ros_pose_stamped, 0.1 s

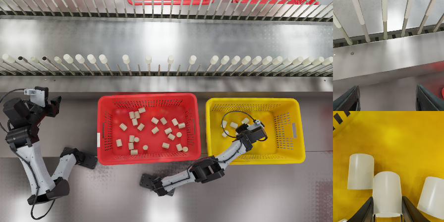R 466 -628 -67, 51 -29 -81, -50 -87 -1, 27. L 257 353 191, 75 12 -65, 17 -99 1, 56. Camera 202 -146 1081, 18 0 -98, 32 -95 6
right_pose: {position: {x: 0.4664, y: -0.6280, z: -0.0670}, orientation: {x: 0.919, y: -0.248, z: 0.297, w: 0.076}}
right_gripper: {position: 0.0268}
left_pose: {position: {x: 0.2565, y: 0.3526, z: 0.1910}, orientation: {x: -0.906, y: -0.080, z: -0.415, w: 0.030}}
left_gripper: {position: 0.0558}

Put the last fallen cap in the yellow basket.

right_pose: {position: {x: 0.4686, y: -0.6296, z: -0.0609}, orientation: {x: 0.917, y: -0.248, z: 0.302, w: 0.078}}
right_gripper: {position: 0.0205}
left_pose: {position: {x: 0.2562, y: 0.3526, z: 0.1909}, orientation: {x: -0.906, y: -0.079, z: -0.414, w: 0.030}}
left_gripper: {position: 0.0563}
